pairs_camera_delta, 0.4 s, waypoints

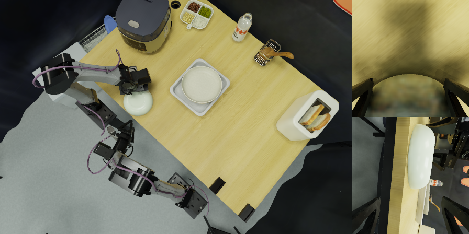R -224 46 1063, 34 -82 45, 8 -45 -89, 80. L -210 -153 1104, 0 0 100, 99 -16 0, 89. Camera 1072, 0 -21 -98

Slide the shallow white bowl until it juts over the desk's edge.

R: position x=+1 y=+1 z=+1 rotation rx=+0.0 ry=+0.6 rz=+0.2 grip=-1 | L: position x=-11 y=+38 z=-6 rotation rx=-1.1 ry=-3.0 rz=-2.6 grip=+1
